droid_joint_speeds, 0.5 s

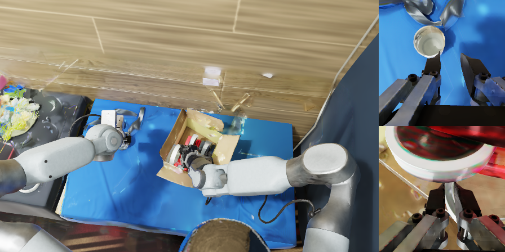R joints -145 -77 81 101 -104 24 -36, 543 112 71, 65 41 -64, -75 23 -61, 9. L joints 111 34 -57 -107 -141 16 -35, 533 331 116, 45 4 -89, 8 -100 0, 23. Camera 42 53 1181, 47 3 -88, 10 -99 2

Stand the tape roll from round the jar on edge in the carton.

[-0.01, 0.02, 0.03, 0.01, -0.03, 0.03, 0.01, 0.84, 0.00, 0.00, 0.00, 0.00, 0.00, 0.00, 0.00, 0.76]
